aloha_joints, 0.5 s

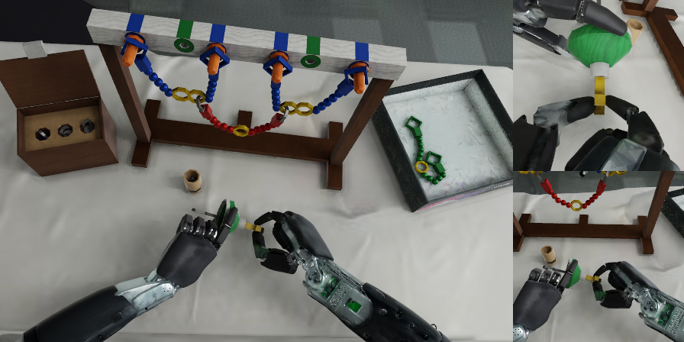R joints -33 -34 46 -102 -3 37 -11, 351 -48 55, 36 73 -58, 93 -27 24, 9, tips 9 22 126, 9 65 142, -2 35 87, -18 32 83, -36 29 82. L joints -35 25 -53 -89 -86 33 21, 367 11 74, 82 -54 -17, -3 -35 94, 68, tips -7 -7 124, -8 86 144, 4 33 85, 21 31 80, 37 31 78. Camera 154 1 757, 40 -7 -91, -1 -100 7
[-0.615, 0.436, -0.932, -1.554, -1.504, 0.584, 0.368, 0.72, -0.007, -0.007, 0.124, -0.008, 0.086, 0.144, 0.004, 0.033, 0.085, 0.021, 0.031, 0.080, 0.037, 0.031, 0.078, -0.569, -0.587, 0.797, -1.785, -0.050, 0.639, -0.191, 0.10, 0.009, 0.022, 0.126, 0.009, 0.065, 0.142, -0.002, 0.035, 0.087, -0.018, 0.032, 0.083, -0.036, 0.029, 0.082]

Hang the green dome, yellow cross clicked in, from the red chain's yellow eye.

[-0.616, 0.435, -0.934, -1.554, -1.502, 0.578, 0.372, 0.47, -0.007, -0.007, 0.124, -0.008, 0.086, 0.144, 0.004, 0.034, 0.085, 0.021, 0.031, 0.080, 0.037, 0.031, 0.078, -0.570, -0.582, 0.799, -1.793, -0.050, 0.636, -0.192, 0.04, 0.009, 0.022, 0.126, 0.009, 0.066, 0.142, -0.002, 0.035, 0.087, -0.018, 0.032, 0.083, -0.036, 0.029, 0.082]
